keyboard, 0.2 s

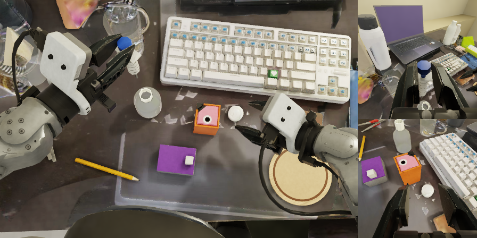R 118 652 156, -72 55 43, 50 -2 87, 41. L -75 483 214, 63 19 76, 78 -7 -63, 19. Camera 729, 0 97 23, 100 0 0

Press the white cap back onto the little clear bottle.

R> d5 f10 w3 k2 q1 l3 L> a27 r3 w10 q5 x19
